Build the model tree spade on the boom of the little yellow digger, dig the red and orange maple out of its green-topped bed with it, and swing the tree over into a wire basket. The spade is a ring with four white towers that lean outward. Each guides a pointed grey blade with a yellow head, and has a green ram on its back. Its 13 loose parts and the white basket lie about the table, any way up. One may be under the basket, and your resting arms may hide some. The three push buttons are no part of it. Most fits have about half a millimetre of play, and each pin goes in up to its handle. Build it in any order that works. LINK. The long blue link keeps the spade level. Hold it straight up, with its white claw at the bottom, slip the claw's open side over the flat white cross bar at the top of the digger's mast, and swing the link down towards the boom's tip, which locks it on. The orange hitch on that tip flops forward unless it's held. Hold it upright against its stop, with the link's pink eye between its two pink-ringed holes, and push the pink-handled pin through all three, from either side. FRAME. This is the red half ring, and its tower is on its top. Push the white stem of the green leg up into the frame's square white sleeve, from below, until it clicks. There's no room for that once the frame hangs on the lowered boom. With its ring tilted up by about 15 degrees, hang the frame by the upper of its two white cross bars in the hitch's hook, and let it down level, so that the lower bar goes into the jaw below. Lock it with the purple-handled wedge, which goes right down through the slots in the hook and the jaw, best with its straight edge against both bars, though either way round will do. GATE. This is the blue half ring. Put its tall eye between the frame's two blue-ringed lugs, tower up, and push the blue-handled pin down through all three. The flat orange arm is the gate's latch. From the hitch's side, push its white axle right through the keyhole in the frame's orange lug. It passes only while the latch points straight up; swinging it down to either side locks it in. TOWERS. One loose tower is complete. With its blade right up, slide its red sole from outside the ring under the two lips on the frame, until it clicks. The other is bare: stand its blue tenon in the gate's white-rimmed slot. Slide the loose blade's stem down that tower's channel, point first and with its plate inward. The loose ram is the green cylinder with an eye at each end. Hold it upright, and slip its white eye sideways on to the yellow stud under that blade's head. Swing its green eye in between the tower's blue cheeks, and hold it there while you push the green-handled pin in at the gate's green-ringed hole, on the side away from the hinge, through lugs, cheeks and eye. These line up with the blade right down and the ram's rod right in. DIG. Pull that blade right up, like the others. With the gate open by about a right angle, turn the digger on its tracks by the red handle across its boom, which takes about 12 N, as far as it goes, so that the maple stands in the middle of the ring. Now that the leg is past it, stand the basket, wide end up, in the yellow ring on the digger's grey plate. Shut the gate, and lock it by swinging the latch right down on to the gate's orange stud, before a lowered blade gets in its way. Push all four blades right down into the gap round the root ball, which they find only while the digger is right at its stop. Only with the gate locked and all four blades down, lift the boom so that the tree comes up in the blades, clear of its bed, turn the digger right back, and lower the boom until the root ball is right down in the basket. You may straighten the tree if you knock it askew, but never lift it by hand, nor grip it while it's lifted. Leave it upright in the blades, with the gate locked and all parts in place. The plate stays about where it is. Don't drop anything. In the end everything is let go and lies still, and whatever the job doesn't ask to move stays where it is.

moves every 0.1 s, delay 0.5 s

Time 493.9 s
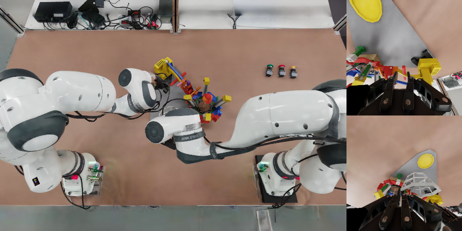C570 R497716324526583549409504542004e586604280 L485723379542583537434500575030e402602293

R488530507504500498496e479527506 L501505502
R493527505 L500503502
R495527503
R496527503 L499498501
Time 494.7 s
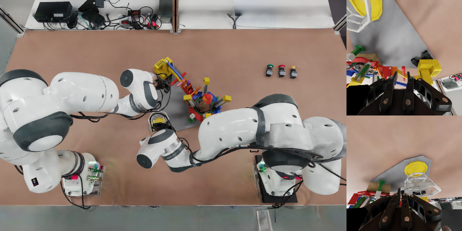C570 R485740328524571566406500534004e566621282 L485725380541583538432500573030e404603293

R496511502 L499499499
R496511502 L499499499
R497511501 L499499499
R498509501 L499499499
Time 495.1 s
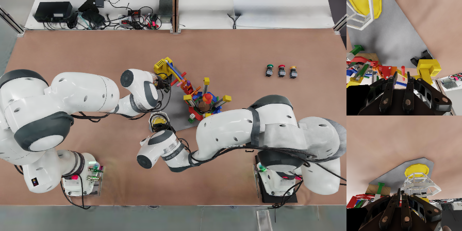C570 R485743328525571566406500535004e564623282 L485725380541583538432500573030e404603293

R499505501 L499499499
L499499499
R501497501 L499499499
R501496500 L499499499
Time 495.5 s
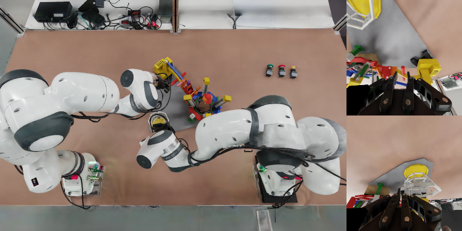C570 R484744328524571566406500534004e563624282 L485725380541583538432499574030e404603293

R502497500 L499499499
R502497499 L499499499
R503498499 L499499499
R502498500 L499499499
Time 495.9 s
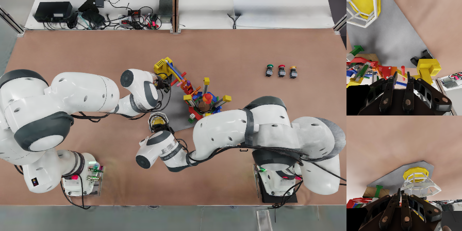C570 R483746328525571566406500535004e562627283 L485725380541583538433499574030e404603293

R503498500
R503498500
R503498500
R503498500 L499501498
R503498500
R503498500
R502499500
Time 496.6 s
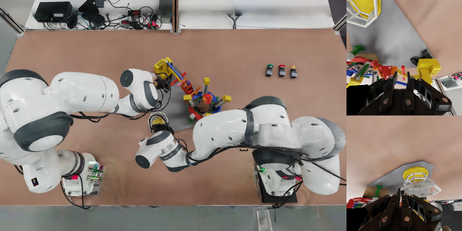C570 R483746328525571566406500535004e562626283 L485724380541583539432499574030e404603293

hold
hold
hold
hold
hold
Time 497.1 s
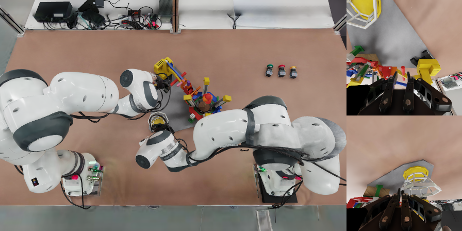C570 R484745328525570566406500535004e562626283 L485724380541583538432499574030e404603293

R499504500
R499507500
R499508500
R498510500
R497511500
R496513500
R496514500
R495516500
